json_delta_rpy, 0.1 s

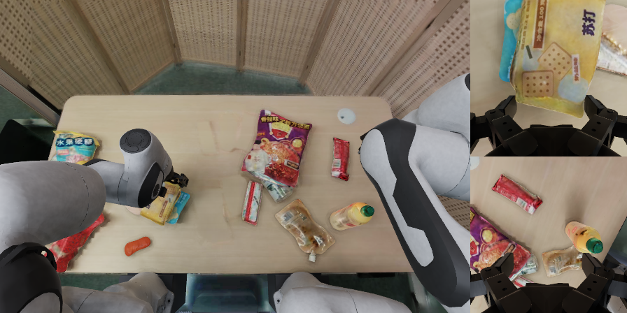R 330 -384 309, 0 0 -100, -93 -36 0, 85. L 359 190 77, -1 1 -100, 26 97 0, 85. Camera 119 -36 924, 36 0 -93, 0 -100 0

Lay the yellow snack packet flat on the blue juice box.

{"left": {"position": {"x": -0.1, "y": 0.1, "z": -4.5}}}
